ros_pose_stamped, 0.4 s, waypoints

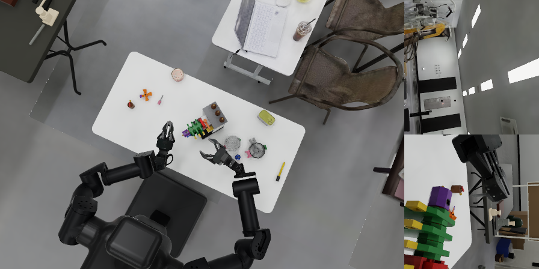R 479 -64 213, 16 94 -29, 99 -17 0, 68. L 490 142 272, 92 20 32, 25 -96 -10, 10. Camera 423 -72 1383, 9 4 -100, 45 -89 0
right_pose: {position: {x: 0.4792, y: -0.0635, z: 0.2134}, orientation: {x: -0.612, y: -0.518, z: -0.457, w: 0.385}}
right_gripper: {position: 0.0676}
left_pose: {position: {x: 0.4902, y: 0.1416, z: 0.2723}, orientation: {x: -0.581, y: -0.033, z: -0.802, w: 0.130}}
left_gripper: {position: 0.0102}

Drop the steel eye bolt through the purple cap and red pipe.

right_pose: {position: {x: 0.4790, y: -0.0633, z: 0.2134}, orientation: {x: -0.612, y: -0.518, z: -0.457, w: 0.385}}
right_gripper: {position: 0.0681}
left_pose: {position: {x: 0.4867, y: 0.0609, z: 0.2968}, orientation: {x: -0.475, y: 0.003, z: -0.880, w: -0.015}}
left_gripper: {position: 0.0000}
